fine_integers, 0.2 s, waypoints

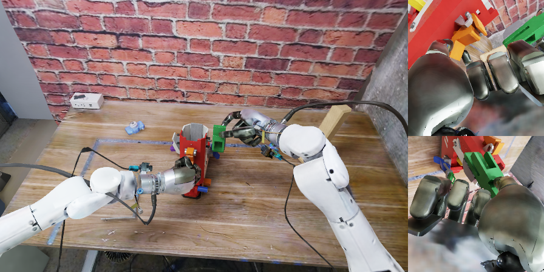R 572 -38 318, 6 86 -51, -95 21 24, 12, tips 3 -150 241, 3 -170 243, 12 -136 156, 36 -137 150, 50 -146 133. L 546 57 180, 95 -15 -28, -14 -99 6, 19, tips -39 156 226, -39 187 225, -16 150 130, 6 152 125, 21 163 111. Camera 35 -25 880, 68 4 -74, 7 -100 0
57249,-3850,31763,-13058,18798,10185,1218,343,-14986,24142,296,-16978,24325,1209,-13629,15580,3614,-13725,14978,4994,-14590,13271,54588,5707,18030,24122,-1179,18032,1869,-3879,15634,22625,-3873,18737,22496,-1603,15005,13027,582,15166,12482,2092,16324,11100

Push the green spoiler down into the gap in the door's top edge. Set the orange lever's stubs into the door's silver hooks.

57245,-3844,31761,-13054,18791,10179,0,326,-14943,24166,296,-16979,24325,1211,-13625,15587,3609,-13732,14967,4993,-14591,13271,54361,5963,17226,24348,-1195,17892,0,-3888,15614,22636,-3867,18721,22492,-1596,14993,13043,577,15173,12471,2092,16324,11099
